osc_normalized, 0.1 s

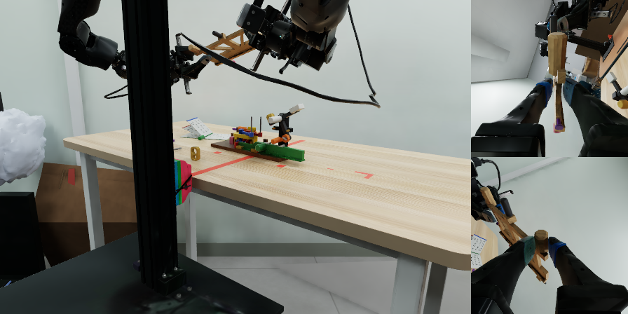R 222 -75 336, 23 91 34, 23 -39 89, 15. L 239 68 276, 18 -93 33, -14 -36 -92, 14. Camera -400 -547 230, 75 61 -25, 63 -77 0

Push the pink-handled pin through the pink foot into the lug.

[0.000, 0.000, 0.000, 0.000, 0.000, 0.000, 1.00, -0.005, 0.044, -0.017, 0.000, 0.000, 0.000, 0.73]
